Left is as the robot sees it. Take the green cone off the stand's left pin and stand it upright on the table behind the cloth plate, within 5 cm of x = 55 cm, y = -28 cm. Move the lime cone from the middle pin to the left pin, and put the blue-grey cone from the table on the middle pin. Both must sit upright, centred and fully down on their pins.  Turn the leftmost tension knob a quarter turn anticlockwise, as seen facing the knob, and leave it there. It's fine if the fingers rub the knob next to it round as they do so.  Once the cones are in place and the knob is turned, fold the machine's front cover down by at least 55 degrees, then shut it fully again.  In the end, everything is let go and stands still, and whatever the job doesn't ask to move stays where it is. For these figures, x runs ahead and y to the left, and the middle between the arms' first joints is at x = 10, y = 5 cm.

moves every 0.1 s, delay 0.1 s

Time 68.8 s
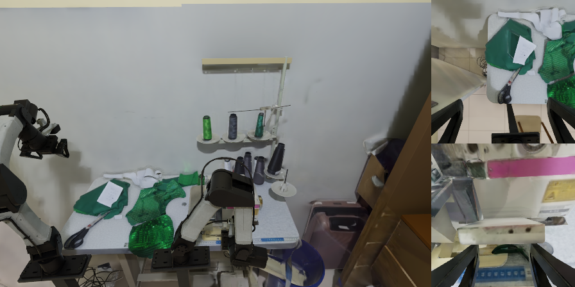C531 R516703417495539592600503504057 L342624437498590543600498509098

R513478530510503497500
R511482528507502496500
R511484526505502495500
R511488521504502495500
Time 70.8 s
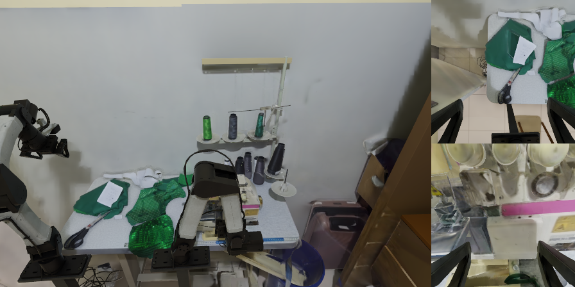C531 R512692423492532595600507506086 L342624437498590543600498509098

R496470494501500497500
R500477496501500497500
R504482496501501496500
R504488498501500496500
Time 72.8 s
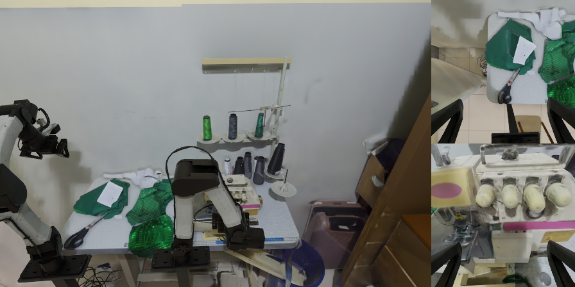C531 R512682421494531595600502506097 L342624437498590543600498509098

hold
hold
hold
hold
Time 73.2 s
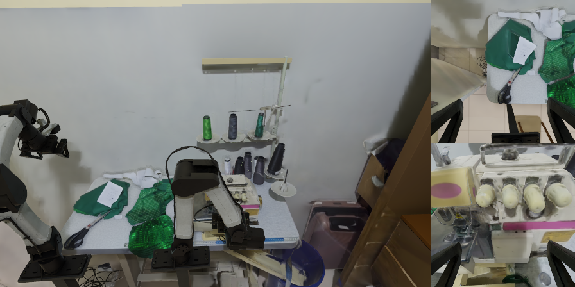C531 R512682421494531595600502506097 L342624437498590543600498509098

hold
hold
hold
hold
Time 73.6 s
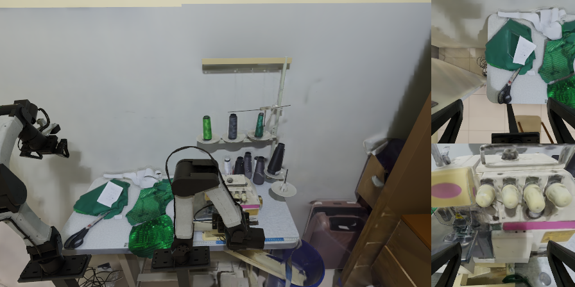C531 R512681421494531595600502506097 L342624437498590543600498509098

done
